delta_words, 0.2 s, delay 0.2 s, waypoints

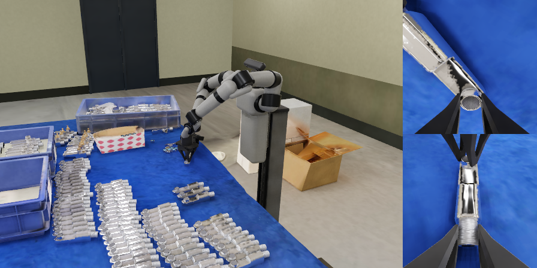R -68 765 1815, -4 50 -86, -100 -1 4, 21. L -71 754 1697, 0 99 11, 76 7 -65, 23. Camera 787, 0 34 94, 100 0 0

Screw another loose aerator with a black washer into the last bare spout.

R left 1 tipaway 0 close 21 L left 2 down 2 near 1 cw 17 tipleft 2 close 7
